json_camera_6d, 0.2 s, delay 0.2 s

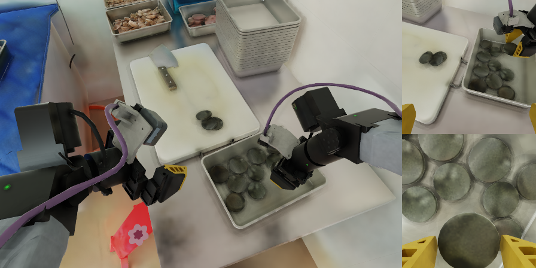R 196 83 584, -20 37 91, 61 -68 41, 49. L -66 32 439, 69 -18 71, 64 61 -47, 93. Camera 593, -1 -58 -81
{"right": {"position": [0.196, 0.083, 0.584], "rotation": [-0.765, -0.638, 0.090, 0.612, -0.676, 0.411], "gripper": 0.049}, "left": {"position": [-0.066, 0.032, 0.439], "rotation": [0.344, -0.777, -0.528, 0.641, 0.605, -0.472], "gripper": 0.093}}

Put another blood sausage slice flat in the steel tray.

{"right": {"position": [0.193, 0.108, 0.621], "rotation": [-0.746, -0.636, 0.197, 0.647, -0.622, 0.442], "gripper": 0.044}, "left": {"position": [-0.066, 0.032, 0.439], "rotation": [0.344, -0.777, -0.527, 0.640, 0.605, -0.474], "gripper": 0.093}}
